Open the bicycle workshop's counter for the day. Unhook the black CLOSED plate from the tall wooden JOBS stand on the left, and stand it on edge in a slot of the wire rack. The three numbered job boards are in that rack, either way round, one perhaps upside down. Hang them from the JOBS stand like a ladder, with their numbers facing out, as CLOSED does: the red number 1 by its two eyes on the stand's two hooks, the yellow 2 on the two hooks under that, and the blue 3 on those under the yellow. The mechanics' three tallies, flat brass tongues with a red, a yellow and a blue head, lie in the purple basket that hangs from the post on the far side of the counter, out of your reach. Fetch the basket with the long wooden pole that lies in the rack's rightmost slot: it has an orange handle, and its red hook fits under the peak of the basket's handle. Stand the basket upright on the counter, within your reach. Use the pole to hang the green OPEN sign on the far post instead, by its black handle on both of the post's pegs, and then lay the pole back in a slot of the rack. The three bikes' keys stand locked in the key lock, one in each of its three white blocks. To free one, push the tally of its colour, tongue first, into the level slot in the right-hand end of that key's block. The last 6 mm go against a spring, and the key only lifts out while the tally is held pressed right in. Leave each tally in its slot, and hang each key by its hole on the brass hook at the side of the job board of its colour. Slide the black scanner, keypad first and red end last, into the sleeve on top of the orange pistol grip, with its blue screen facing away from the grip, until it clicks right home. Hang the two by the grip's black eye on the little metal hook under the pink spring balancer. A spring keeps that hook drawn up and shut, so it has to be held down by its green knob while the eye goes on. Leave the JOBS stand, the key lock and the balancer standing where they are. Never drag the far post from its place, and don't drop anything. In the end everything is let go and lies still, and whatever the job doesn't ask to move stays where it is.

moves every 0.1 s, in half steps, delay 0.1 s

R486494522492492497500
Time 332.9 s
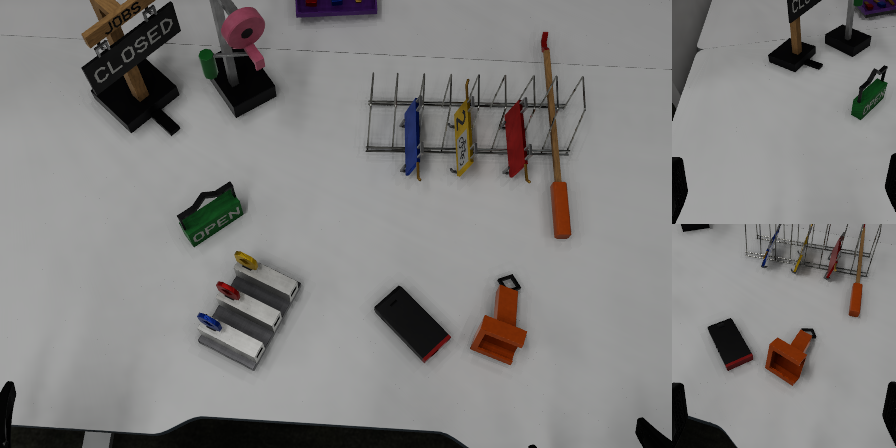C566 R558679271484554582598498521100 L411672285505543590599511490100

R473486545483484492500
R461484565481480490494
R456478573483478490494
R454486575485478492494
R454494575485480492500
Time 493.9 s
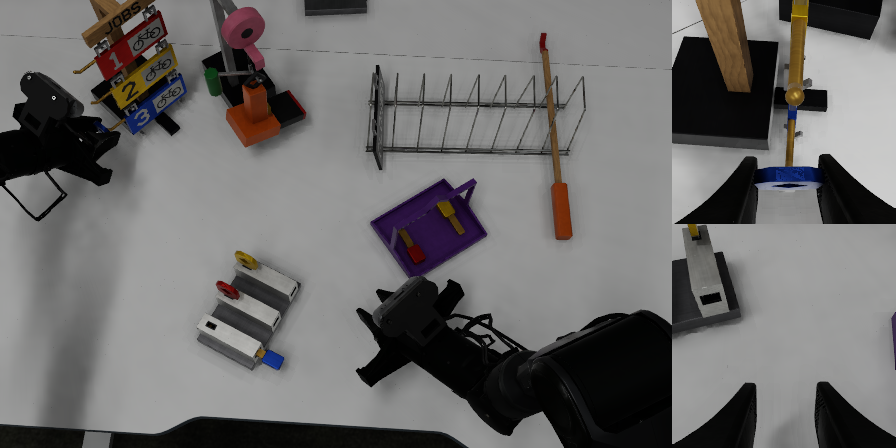C566 R512728320445557561574500567030 L422724382549564559577501436030

R548506537496520496500 L509512507
R545504539498520498500 L504512504
R543506540498520498500 L502508502
R543506542498520498500 L500508502
R532506531498516498500 L502508502
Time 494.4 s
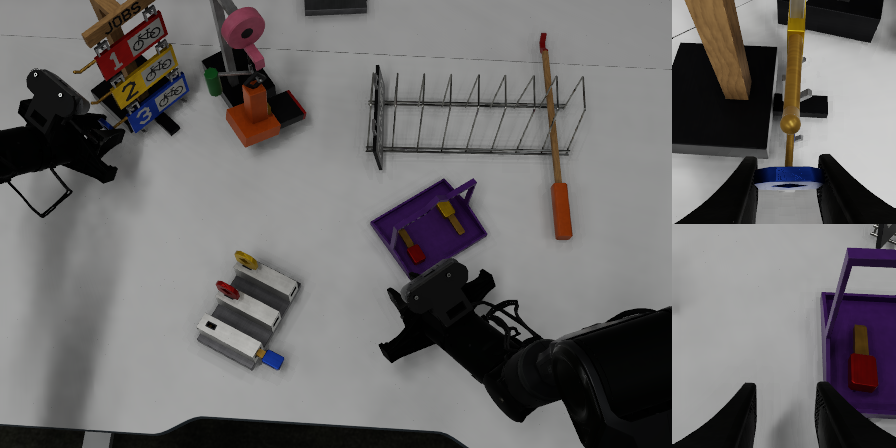C566 R522729327454559567582500557030 L423724383549564559576502436030

R527510525498514498500 L502508502
R524514521498512498500 L500506500
R524514521498512498500
R522512522498512498500
R519510522498510498500
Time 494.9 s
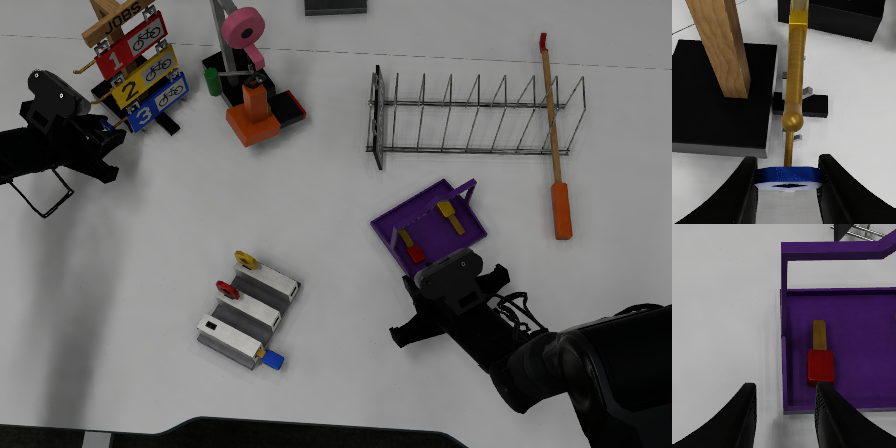C566 R527730330460560570587500550030 L423725383549564559577501436030

R518510520498510498500
R518510518498510498500
R518512516498508498500
R513510513498506498500
R509510511
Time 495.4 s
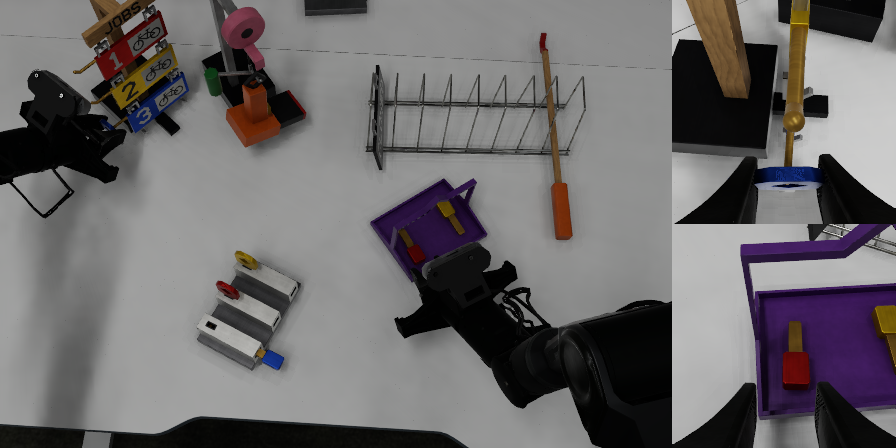C566 R530730333463559572589501545030 L423725384549564559577501436030

R505508510
R505508508
R503506508
R503506508
R503506506
R502506504
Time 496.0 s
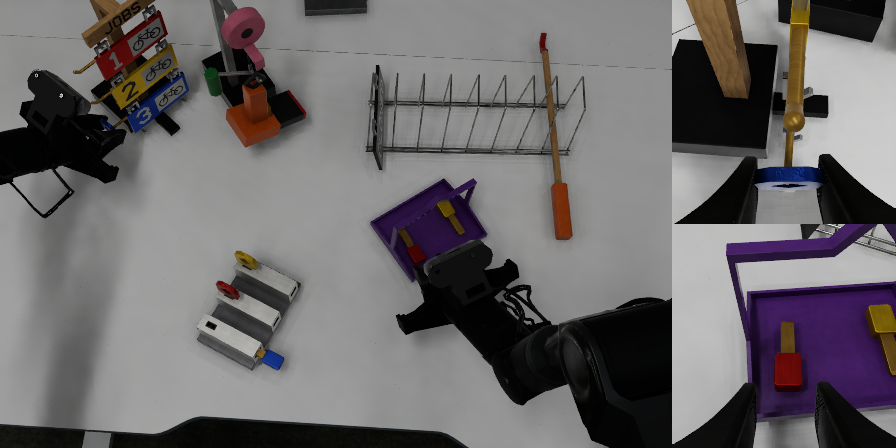C566 R531731334464560572590500544030 L423725384549564559577501436030

hold
hold
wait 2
R493510513 L507502505
R485520526 L511504511
R480526534 L516506516
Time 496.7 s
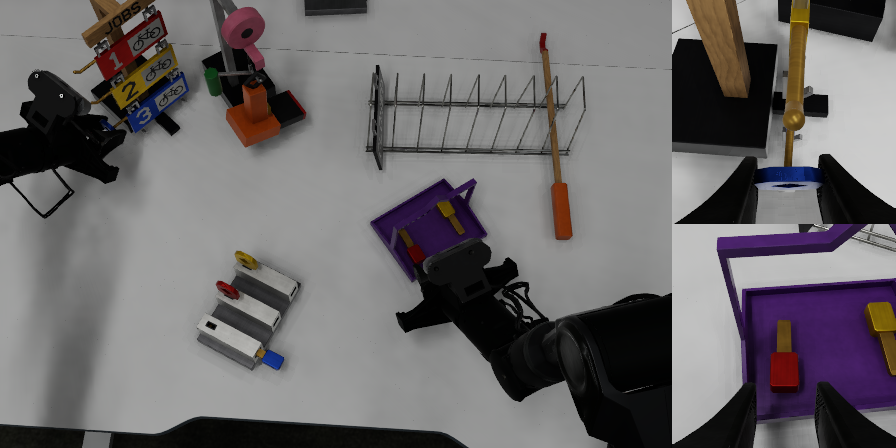C566 R531733335465560572590500543030 L423725384549564559577500436030

R476528537 L518504520
R479520526 L514500517
R484514516 L509498511
R489506505 L505496508500498498523
R492504499 L503496506500498500523
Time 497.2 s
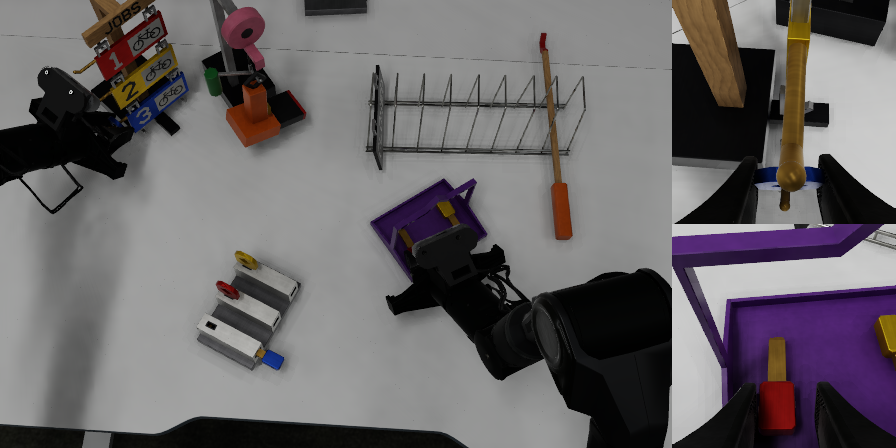C566 R529737342466560572590500543030 L425727386549564559577500436031

R492500497 L503496506500500500519
R492500497 L502496504
R492498497 L502498504
R492498497
R494500499
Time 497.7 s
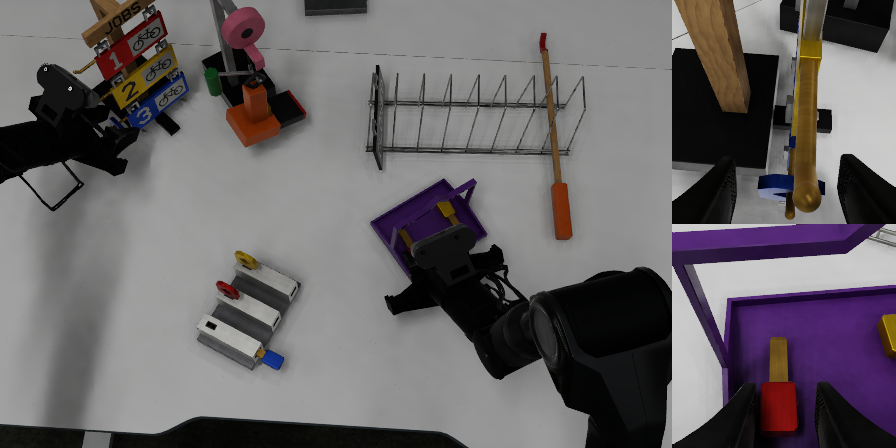C566 R528738342466561572590500543030 L425726387549564559577500437051

R496500498500498500470
R498500498500498500470
R498500500500498500483
R500500500500500500483
R500500500500500500483
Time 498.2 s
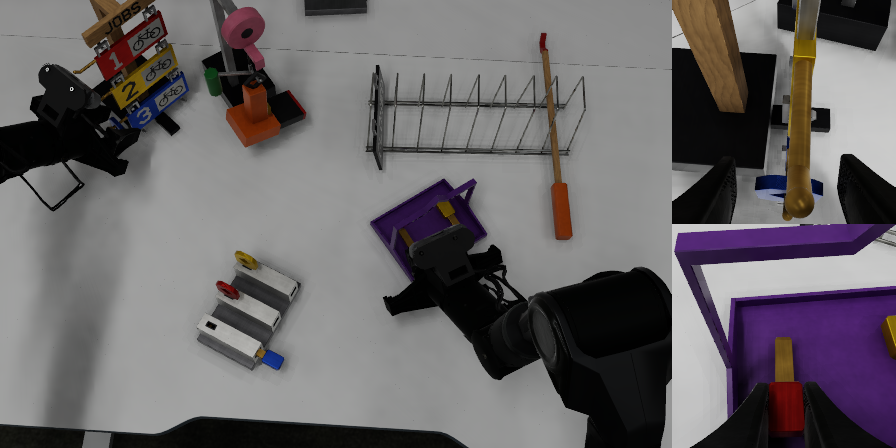C566 R528738341466561572590500543017 L425726386549564559577500436051

L484482482
L468464465
L471462451500498498500
L478466444
R511474487 L505486433502498496500
R521450474500496500490 L524496423504498496500
